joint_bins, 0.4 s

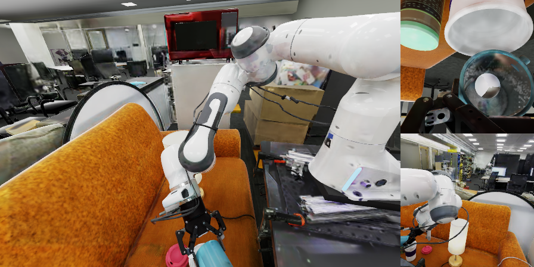R joints -48 85 44 -117 -33 136 -116, 340 210 201, -53 57 -63, -75 -66 2, 80. Camera 293 443 718, 23 -86 -46, -97 -24 -4

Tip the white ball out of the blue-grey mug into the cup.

131 130 126 137 143 118 115 116
